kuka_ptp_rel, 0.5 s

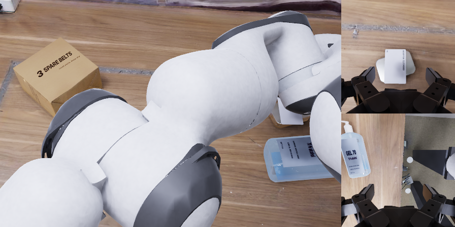R joints 1 -40 0 -154 0 112 44, 327 -246 310, -3 0 -100, -100 -2 3, 85. L joints -36 54 -8 -70 35 137 -111, 641 -263 99, 40 4 -91, 6 -100 -1, 85. Camera 21 -5 889, 57 5 -82, 9 -100 0

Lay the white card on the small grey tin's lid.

L: PTP_REL {A1 -0.21, A2 -0.43, A3 0.20, A4 -0.50, A5 -0.16, A6 0.15, A7 -0.01}
L: GRIP(84.8)
